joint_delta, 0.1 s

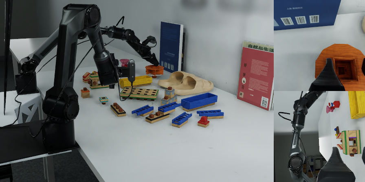R joints 30 105 -35 -35 -63 104, 302 12 136, 44 89 -15, -6 -14 -99, 40. L joints -2 140 -125 -9 34 10, 652 257 85, 71 -10 -70, -15 -99 0, 51. Camera -200 -1169 451, 44 84 -30, 89 -46 1

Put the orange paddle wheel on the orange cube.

R500500500500500500499 L501504508494488507501
